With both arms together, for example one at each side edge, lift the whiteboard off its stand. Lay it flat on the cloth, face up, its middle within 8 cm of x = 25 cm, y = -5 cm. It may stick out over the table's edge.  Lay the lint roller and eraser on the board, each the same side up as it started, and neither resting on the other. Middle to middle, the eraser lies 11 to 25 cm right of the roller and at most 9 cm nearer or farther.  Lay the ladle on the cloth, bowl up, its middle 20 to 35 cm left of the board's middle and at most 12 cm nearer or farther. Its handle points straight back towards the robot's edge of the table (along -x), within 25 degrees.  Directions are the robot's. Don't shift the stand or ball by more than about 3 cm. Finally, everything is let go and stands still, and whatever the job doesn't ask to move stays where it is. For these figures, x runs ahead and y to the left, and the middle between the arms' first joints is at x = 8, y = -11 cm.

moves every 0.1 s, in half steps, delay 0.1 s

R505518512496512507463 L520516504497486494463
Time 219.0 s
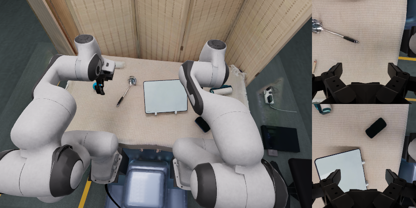C563 R557698376499600500493500400085e552615259 L432701382498600498494498400085e428615266

R508538523493522514463 L541534508492470489463
R515552533489526517466 L554546513491464486466
R512548533490526515476 L552544516491466486475
R507540529493526514485 L550538513494466486484
R508542527492526516495 L551538511491466486493
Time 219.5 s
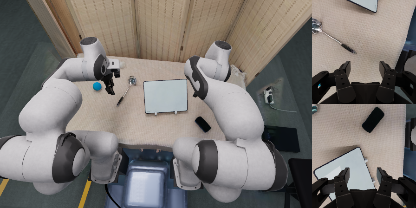C563 R560709382486599494471490405048e553610272 L444710384512599492523490403048e429612275

R512546529492524516500 L554542513491466486500
R513546532492524516500 L554542513491466486500
R511544531492526516500 L551540515493464487500
R508544527492526516500 L551540511493464487500
R508546531492526516500 L553540512492466485500
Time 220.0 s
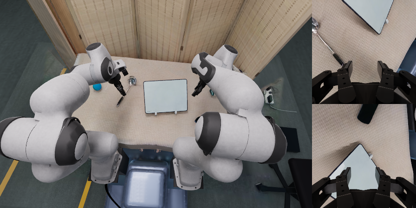C563 R563721388470595492452477415047e556607289 L457721387526596491551478417048e430609285

R508546531492526516500 L551542511492466485500
R507546529492526516500 L550544513491464486500
R507546529492526516500 L553542512493464487500
R504546527492524516500 L553542512493466487500
R503548529492524516500 L550544513493466487500
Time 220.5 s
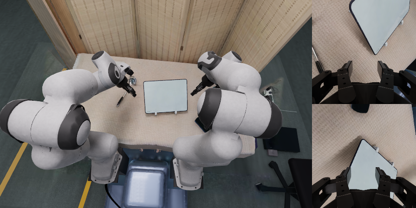C563 R565733395455589493438463431047e559608305 L470731390540591495571465439048e431607295

R502528517494514511500 L528528508496480491500
R501524514495512509500 L526524507497482492500
R497522514495516509500 L526520507496478491500
R497532514494516511500 L531530505496480491500
R500524509497508505500 L519522503497490496500
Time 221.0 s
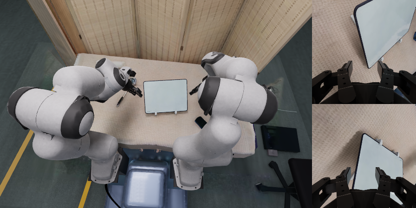C563 R565741399446584496432454443047e561610316 L477739391548588499579456456048e432607303

R496512507498506504500 L513514505499490497500
R493508505497508505500 L512512504497488496500
R492516503497508505500 L515518501497490496500
R494518503497508505500 L512516502499492497500
R495512504498506504500 L511512506500492496500
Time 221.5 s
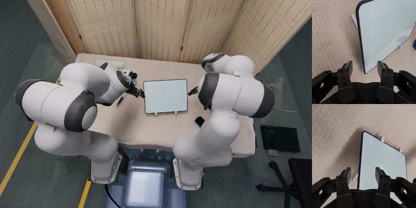C563 R563744400443582498430450449047e562612321 L480742392550586502581453464048e434607308

R494510503498506504500 L510512503498492495500
R494512503498506504500 L511516501497492496500
R495510504498506504500 L509510505498494499500
R499506502 L506506501
hold
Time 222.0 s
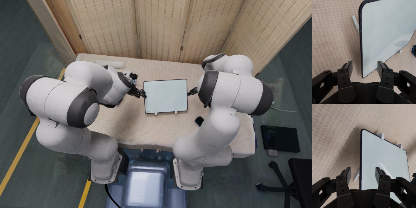C563 R562746400441580499429447453047e562613323 L482744392552585503582451469048e435608311

hold
hold
hold
R489512494500500500494 L510514503500500500494
R482522491500502500494 L519524503500500500494
R481526490 L520528504
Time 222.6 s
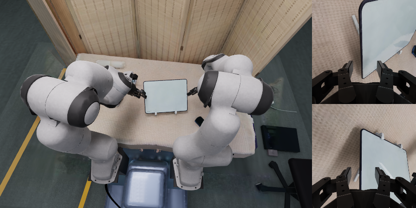C563 R561748399440580499429447453041e562613323 L483747392552585503582451470042e435608313

R484520496 L516520504501502498500
R488514501 L510512503
R490514502 L510512503
R491516500 L511514501
R492514503500502500500 L510512503
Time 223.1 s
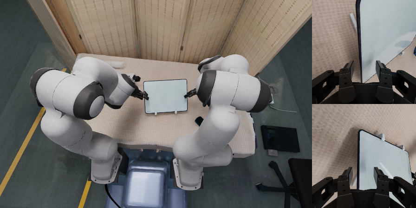C563 R557752399440580500429447453041e562614325 L486751392553585503581450469042e438609319

R492512503 L508512502500502500500
R495510502501502498460 L505508503500502500460
R496508500501500498460 L505506503500500500460
R498504499500500500461 L504502500500500500461
R498500499500500500471 L503500499500500500470
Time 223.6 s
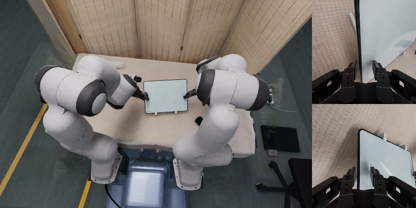C563 R556754399441581500428448454021e561614326 L487753393553585502581451468024e439610322

R497500501500500500479 L502500501500500500476
R497500501500500500479 L502500501500500500476
R496494507500500500479 L502494505500500500476
R497486514 L502488513
R497474519 L501474519
R496466516 L501466516
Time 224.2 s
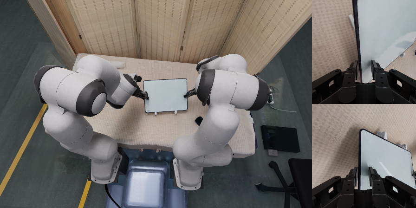C563 R556752401441581500428448453021e561614325 L487751395553585503581451468024e438610319

R497452501 L502452501
R498440490 L504440488
R498458487 L504458488
R497484494 L501484494
R496508498 L501508498
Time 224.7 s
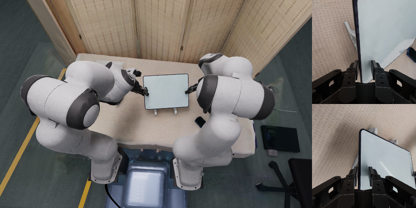C563 R557742400441581500429448453021e561611318 L487741394553585503581451467024e435608311

R496506503 L501504503
R497496505 L503496504
hold
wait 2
R493480483493502501490 L499478486493500501490
R488458467487504500490 L494458472487502500490
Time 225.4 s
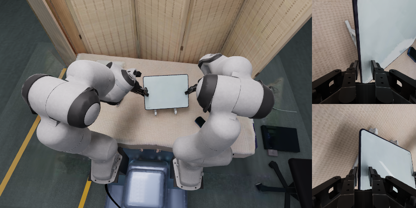C563 R556742400441581499428447455021e560611317 L487741394553585502581450468024e435608310

R476460447482504500490 L480460456482502500490
R468480440482504500490 L472480449482502500490
R462510435479502500490 L466506444479504500490
R464510440482502500490 L468508449482504500490
R465508443482502500490 L469508452482504500490
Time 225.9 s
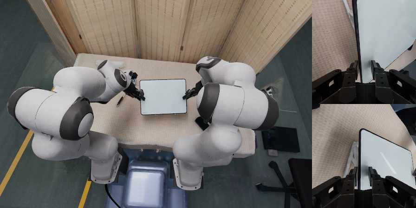C563 R550738385441580488427441466021e559608308 L480736381553584486580445475024e432607301

R463512442482502500490 L468512449482504500490
R461518441482502500490 L466516448482504500490
R461516445482502500490 L466518453482504500490
R464516445483502498490 L469518452482504500490
R464518445482502500490 L468520454482504500490
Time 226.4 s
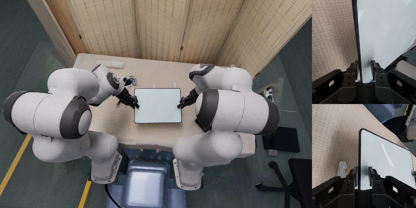C563 R541742370441578477426437478021e557608304 L471741369553580472579441482024e430607301

R463520446482502500490 L468522454482504500490
R461520445482502500490 L466522453482504500490
R463520446482502500490 L467522455482504500490
R463522446482502500490 L467524455482504500490
R462524448482504500490 L469526456482504500490
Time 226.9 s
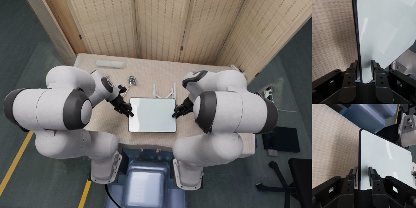C563 R532748356441573466425435490021e556608304 L463746356553574458578438490024e429607307

R462526448482502500490 L469528456482504500490
R463528451482502500490 L469530456483504498490
R463530454482502500490 L470534459483504498490
R465536455482502500490 L470538462482504500490
R467538455482504500490 L472540463480504499490
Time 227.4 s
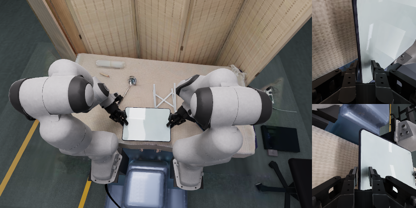C563 R524755343441568456424435502021e554609311 L454755345552566446577437498024e428609319

R479522475491502500490 L485524481489502499490
R483524484491502500490 L489526487491502500490
R485526485491502500490 L492526489491502500490
R483534477487502500490 L490536481487502500490
R488522493493500501490 L493524492492500498490
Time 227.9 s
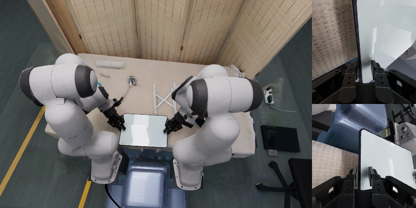C563 R520763336440563451424436511021e553612321 L451763340551560438577437503024e428613332

R492514503 L498514499
R495514502 L502512501498500499490
R496522495497500501490 L502520496
R496520498 L501520498496502500490
R496516503497500501490 L502516501
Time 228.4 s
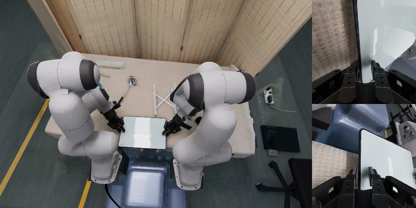C563 R519767335440562450424436512021e552615328 L450767339551558437577436504024e427617340

R496514500 L501514498
R496516500497500501490 L502514496498500499490
R496512500 L502512496
R496506503499500502514 L503506499498500499514
R496504503 L502502501
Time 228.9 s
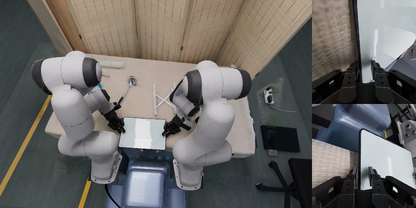C563 R519770335440561449424436513021e552617333 L450770339551557436577436504024e427619344

R497502501
R500502500500498500496 L503500499498500499496
R503504499501498498489 L497504501500500500489
R501502498500500500490 L497502501500500500490
R494498499 L505498498
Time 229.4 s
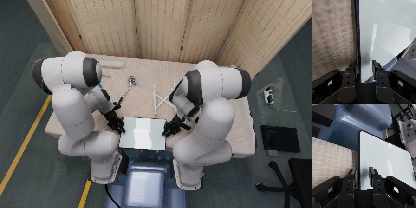C563 R520770335441562449423437513023e552617333 L449770339551558436577437504026e427620345

R493498501 L508498497
R493498501 L508498497
R493498501 L508498497
R502498501 L498498499
R512496499 L489496499
R525496500 L475496500
R537498499 L463496501
R538484497 L461482502
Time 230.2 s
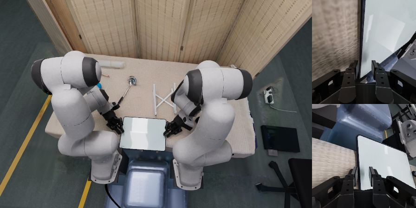C563 R523770335440562449424437514023e553616331 L445770340551557436577437505026e426619343

R537470495 L463468501
R538454502502494496540 L480448521501502503511
R539452507501490494540 L496436538503504506511
R541464512501486489540 L507452556508508511509
R545476513502486488540 L509474561509510514500
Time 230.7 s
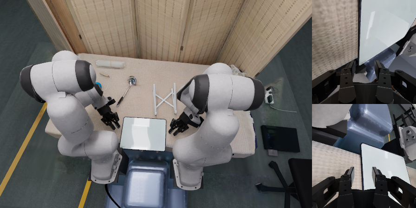C563 R532760337445565447421440509044e556612321 L442759347547562437580440500037e426614335

R552488514504484484532 L506494562509510516500
R552490514504482484523 L505498564509510516500
R552496514504482484514 L504498565510508515500
R553500515506482485505 L504498565510508515500
R555502515508482484500 L503502567510510515500
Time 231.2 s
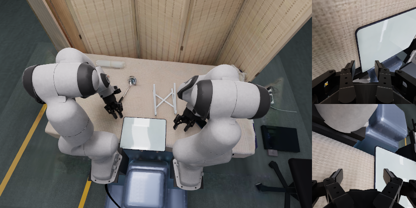C563 R544759341464574443413452494077e556610314 L444757364533573441587452489038e429613332

R553500515508482484500 L506502566512510515500
R552502514508482484500 L506502566512508515500
R553504515506482485500 L502502564510508515500
R555504515508482484500 L501504566510510515500
R554504517508482484500 L502506569512510515500
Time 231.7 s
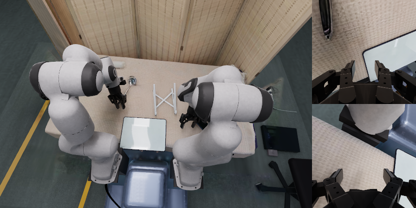C563 R557759345484582445409466476077e557609312 L446758382518583447591465476038e432615336

R553504515510482485500 L504504565513508514500
R552504514509482487500 L502502564511508513500
R553504515511482488500 L500502568511508513500
R553504515509480487500 L502504569512510515500
R553506515512482486500 L505504568513510514500
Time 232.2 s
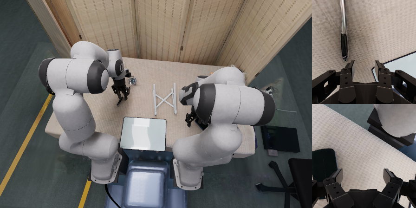C563 R569760350502588452411480459077e557609310 L448758400504590457592480466038e435617341

R553506515512482486500 L503504567513508514500
R533504506506488492500 L497502539507504508500
R529502504505490494500 L496502534507504508500
R531502510507488495500 L497502535507506508500
R538502509508488493500 L501502546509506509500
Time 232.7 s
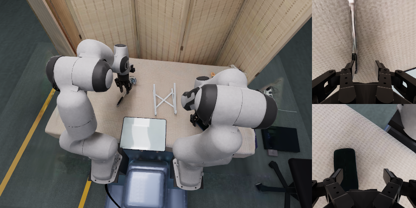C563 R578760354515591461415491448077e558608308 L449758412494594466591491459038e438620344

R522502500503494495500 L498504526504504505500
R516502504503494495500 L492502519504502505500
R516502504504494497500 L492500519504502505500
R520504504504494497500 L498500521504504505500
R518504500504494497500 L499502520
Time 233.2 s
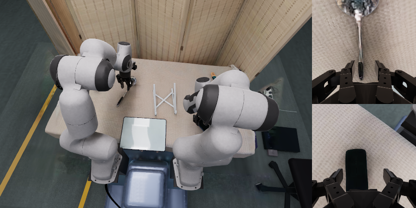C563 R582761355519592465417496444077e559608307 L450758418490595471590496456038e439621346

R514502503502494496500 L493504517503502504500
R513502500502496496500 L492502516503502504500
R515502501501496498500 L497502514504502505500
R515502501504494497500 L497502514
R510502498 L495502509
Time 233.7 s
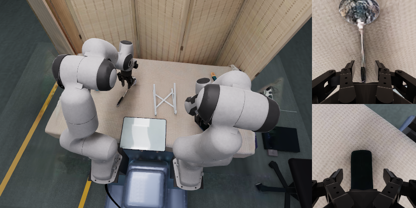C563 R585761356523592468420500441077e559608307 L451758422488596474589499455038e440622347

R506502497 L491502504
R505500498 L491502500
R504500500 L494502499
R505500498 L494502499
R504502497 L494500499
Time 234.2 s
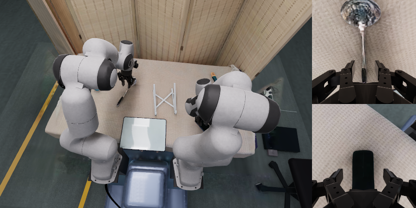C563 R585761356524592469420501440077e559608307 L451759422488596474589499455038e441622348

R504502497 L495500502
R504502497
R504500497
R504500497
R505500498
R505500498
R504500497
R503500499
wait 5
R503518499 L498520499
R503534499 L496540498500498500500
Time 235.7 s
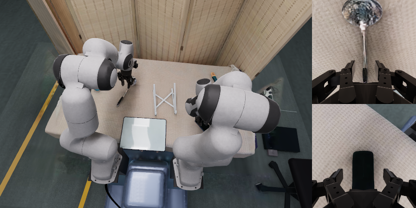C563 R585761356524592469420500440077e560609309 L450759422487595473589499455038e441623349

R502546501 L498552499502496501500
R501538503 L500542500
R501524503 L503526499500496500500
R499518502 L501520498
R500518500 L502520501
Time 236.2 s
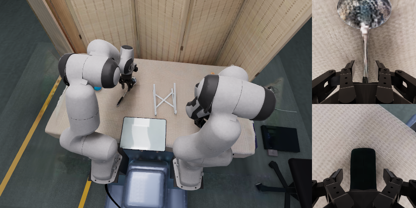C563 R585770356524592469420500440077e561611318 L449769421487595472590500457038e442627353

R502516501 L501518503
R502514501 L502514501
R501514503 L502514501
R499514502 L502516501
R500512500500500500460 L502512501501500498462
